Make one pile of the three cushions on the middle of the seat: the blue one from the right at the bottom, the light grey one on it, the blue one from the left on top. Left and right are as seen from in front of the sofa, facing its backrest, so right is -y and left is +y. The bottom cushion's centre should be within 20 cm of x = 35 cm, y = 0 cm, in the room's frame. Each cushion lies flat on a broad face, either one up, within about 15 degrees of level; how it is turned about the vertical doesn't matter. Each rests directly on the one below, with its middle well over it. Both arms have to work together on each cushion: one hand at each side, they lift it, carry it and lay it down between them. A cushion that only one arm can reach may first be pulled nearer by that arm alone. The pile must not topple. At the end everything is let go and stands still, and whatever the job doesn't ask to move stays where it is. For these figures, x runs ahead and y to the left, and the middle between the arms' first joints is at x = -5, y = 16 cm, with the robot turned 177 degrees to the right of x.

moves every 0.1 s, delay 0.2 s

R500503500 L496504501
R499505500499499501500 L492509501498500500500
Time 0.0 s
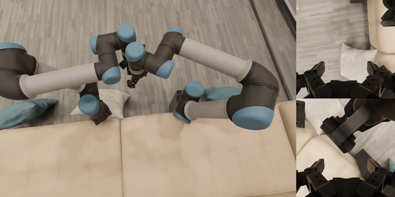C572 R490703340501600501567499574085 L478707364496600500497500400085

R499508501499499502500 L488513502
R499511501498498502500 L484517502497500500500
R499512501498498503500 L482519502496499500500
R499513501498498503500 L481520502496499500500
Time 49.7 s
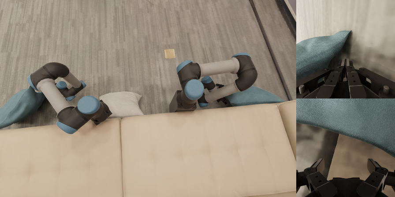C572 R673840348564553445525418449085 L253877374428567483565574516001

R525500509503500501500
R526500510504500501500
R526500510504500501500
R526500510504500501500
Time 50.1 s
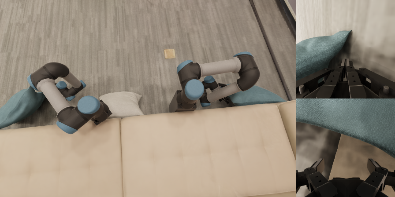C572 R678840350564556447527419448085 L253877374428567483565574516001

R525500510504500501500
R524501510504501501500
R524502511505501501500
R524503512505501501500
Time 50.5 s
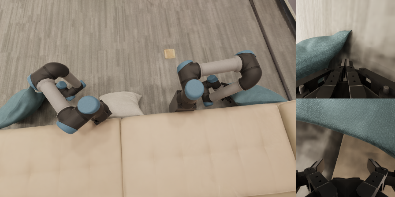C572 R684841352563558448528421445085 L253877374428567483565574516001

R524503512506501501500
R524503513506502501500
R524503513506502501500
R525503513506502501500
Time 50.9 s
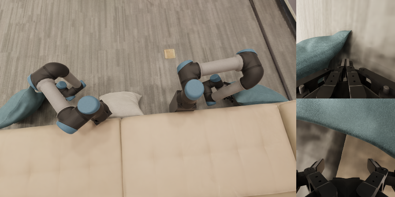C572 R688842354562561450528423442085 L253877374428567483565574516001

R521502511505501501500
R515504514507504502500
R510507516509506502500
R506509518511509503500
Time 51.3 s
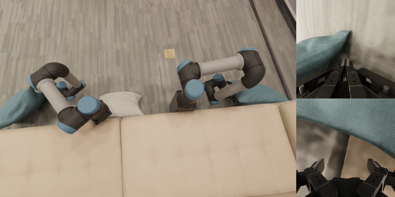C572 R694844356559564452528427438085 L253877374428567483565574516001

R504509519510509502500
R502510519511510502500
R500510518511509502500
R499510518510509502500
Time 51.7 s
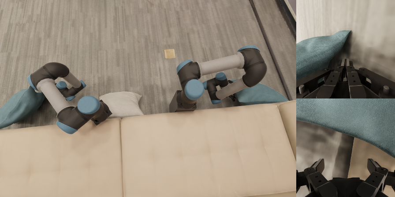C572 R694846359555569453525432431085 L253877374428567483565574516001

R498509517510508502500
R498508516509508502500
R499506513507506501500
R500504512506505500500
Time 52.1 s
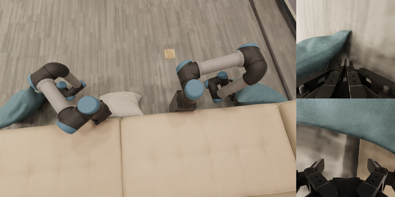C572 R694850363549574455520440423085 L253877374428567483565574516001

R501503512505504500500
R501503512505504500500
R501503512505503500500
R501502512504503500500
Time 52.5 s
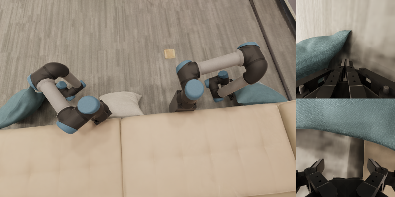C572 R693851365547577456517443419085 L253877374428567483565574516001

R501502511504503500500
R502501511504502500500
R502501510503502500500
R502501509503502500500
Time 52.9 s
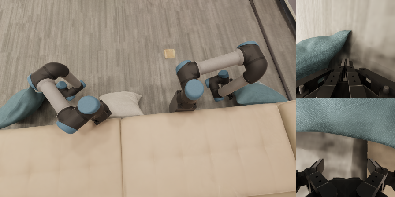C572 R693853367545578457515446417085 L253877374428567483565574516001

R502500509503502500500
R502500508
R502500508
R501499507502501499500
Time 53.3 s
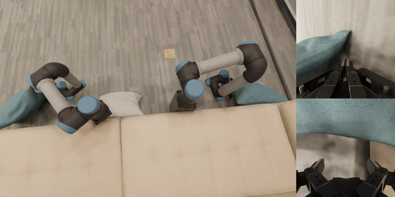C572 R693853369544580458513448416085 L253877374428567483565574516001

R501499507
R501499507502501499500
R501500507
R501500507502501500500
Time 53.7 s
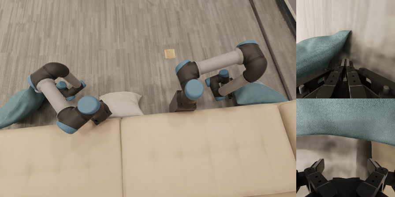C572 R693854370544580458512449415085 L253877374428567483565574516001

R502500507
R502500507502501500500
R502500507
R502499507502501500500
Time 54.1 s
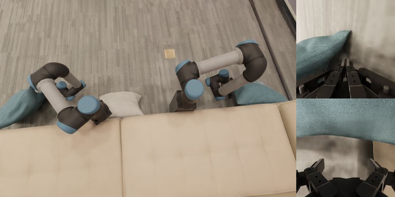C572 R693854371543580459511450414085 L253877374428567483565574516001

R502499506
R502498505
R502498504
R502497503
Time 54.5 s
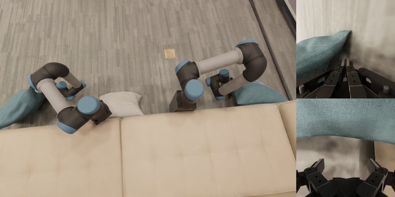C572 R693855371542581459511451413085 L253877374428567483565574516001

R502497503
R502497503
R501498502
R500499501
R500500501
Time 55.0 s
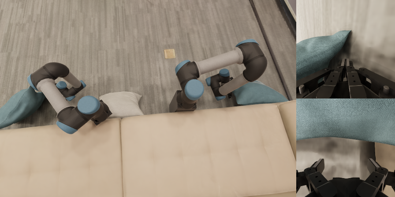C572 R693854372542581460510452413085 L254877374428567483565574516001

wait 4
R502500497498500499500 L495500504500501500499
R505499494496500497500 L490499508500502500499
R508498492494500496500 L485499511500503500499
R509499491492500496500 L482500513500504500499
R510499490491500496500 L480500514500505500499
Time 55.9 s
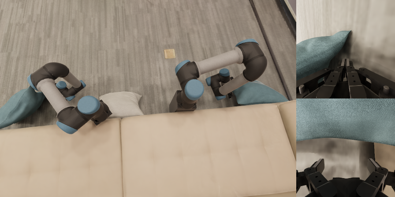C572 R694854372544580459510450414085 L252876375428567483565574515001

R510499490490500496500 L480501514500505500499
R509500491491500496500 L482502512500505500499
R511499490493499497500 L483502510500505500499
R514499490494497498500 L484502508500506500499
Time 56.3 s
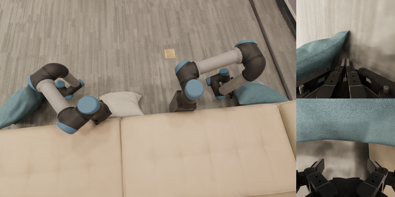C572 R697853369546575453508444418085 L248876378427567486566574513001

R517498489495496498500 L484502506500507500499
R519498488495495499500 L484502505500507500499
R520497487495494499500 L484502505500508500499
R521497487495494499500 L484502505500508500499
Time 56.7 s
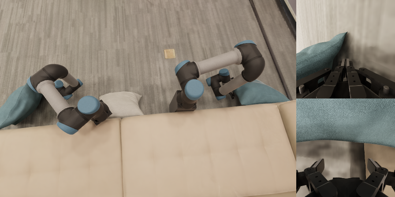C572 R700852368549572451509440421085 L244876381426567490566574509001

R521497487495494499500 L484501505500508500499
R516499489496495499500 L487501503500506500499
R515500494498497500500 L485501504500506500499
R513502498501499501500 L484501506500506500499
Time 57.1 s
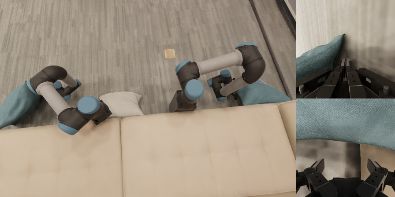C572 R706851365552569450512436424085 L240876382426567495567574505001

R513503502502500502500 L481501507500506500499
R514503504504501503500 L479502509500506500499
R515502506504501503500 L478502509500506500499
R516501506505501503500 L478502509500506500499
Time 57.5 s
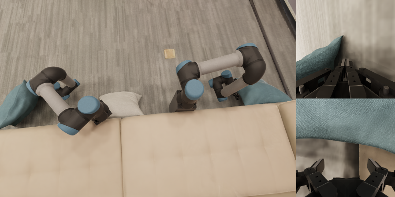C572 R708851365552570451514437424085 L236876384426567499567574501001

R514500505504501502500 L482502507500505500499
R512501507505502502500 L482502506500504500499
R510502510505503502500 L481502505
R509503513506505502500 L479502504
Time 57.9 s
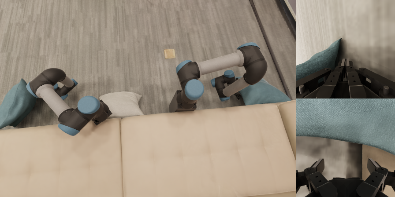C572 R711852367550573454515440421085 L232876387426567502567574498001

R509504515507506503500 L477502504
R509504517507506503500 L476502504
R509504518508506503500 L476502504
R508503517507505502500 L477503503
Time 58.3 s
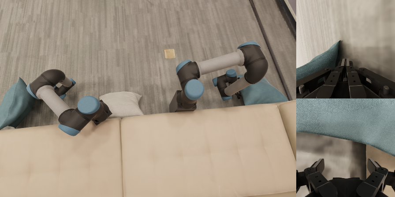C572 R713853370547576456513444418085 L227876388426567503567574498001

R510506516508504502500 L483503502
R512508516509503502500 L489503500
R514510515509502501500 L494502499
R515512515510502501500 L497502499
